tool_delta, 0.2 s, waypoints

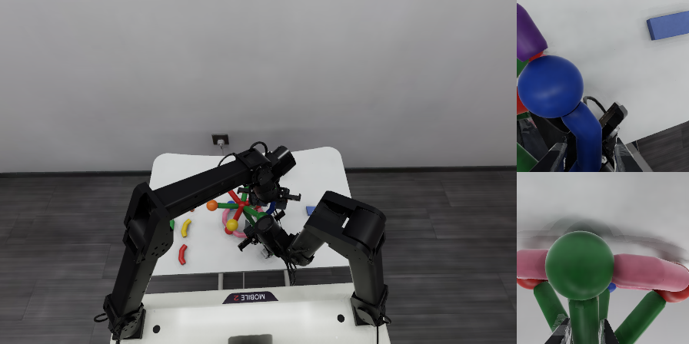R -29 866 382, -46 58 67, -78 9 -62, 17. L 37 766 384, 20 97 10, 95 -17 -26, 29. Camera 925, 0 84 54, 100 1 0

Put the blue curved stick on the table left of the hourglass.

R500500500500500500483 L500500501500500500471
